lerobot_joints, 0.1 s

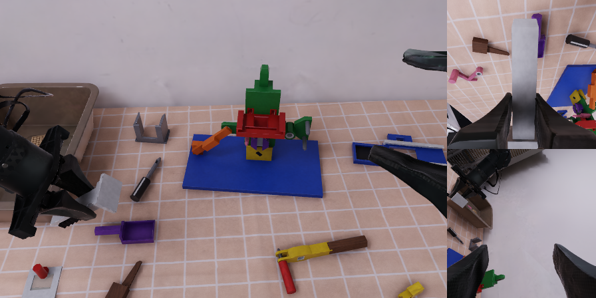R joints 1 48 -38 -88 -57 16, 214 -108 365, 54 84 -5, 34 -16 93, 67. L joints 6 90 -60 -34 66 -68, 296 209 144, 9 -49 -87, 99 -2 11, 22. Camera 14 18 543, 68 2 -73, -1 -100 -3
{"right_j1.pos": 1.4, "right_j2.pos": 48.4, "right_j3.pos": -38.1, "right_j4.pos": -88.0, "right_j5.pos": -57.0, "right_j6.pos": 15.6, "right_grip.pos": 66, "left_j1.pos": 5.8, "left_j2.pos": 90.5, "left_j3.pos": -60.4, "left_j4.pos": -34.3, "left_j5.pos": 65.9, "left_j6.pos": -68.1, "left_grip.pos": 22}

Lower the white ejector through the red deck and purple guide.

{"right_j1.pos": 1.1, "right_j2.pos": 47.9, "right_j3.pos": -39.1, "right_j4.pos": -88.0, "right_j5.pos": -55.5, "right_j6.pos": 17.0, "right_grip.pos": 55, "left_j1.pos": -0.7, "left_j2.pos": 89.8, "left_j3.pos": -65.3, "left_j4.pos": -44.7, "left_j5.pos": 66.1, "left_j6.pos": -57.0, "left_grip.pos": 11}
